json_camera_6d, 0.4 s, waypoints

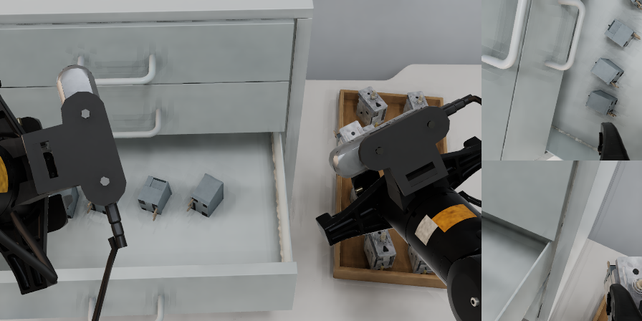R 118 -7 705, -32 -45 83, 89 -45 9, 22. L -152 14 601, 14 0 99, 28 96 -5, 32. Camera 765, 1 -60 -80
{"right": {"position": [0.118, -0.007, 0.705], "rotation": [-0.328, -0.771, -0.545, 0.890, -0.446, 0.094], "gripper": 0.022}, "left": {"position": [-0.152, 0.014, 0.601], "rotation": [0.948, -0.288, -0.136, 0.284, 0.958, -0.045], "gripper": 0.032}}

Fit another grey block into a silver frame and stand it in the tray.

{"right": {"position": [0.207, 0.010, 0.804], "rotation": [-0.070, -0.954, -0.291, 0.994, -0.091, 0.059], "gripper": 0.000}, "left": {"position": [-0.163, 0.021, 0.636], "rotation": [0.721, -0.692, -0.032, 0.685, 0.719, -0.114], "gripper": 0.033}}
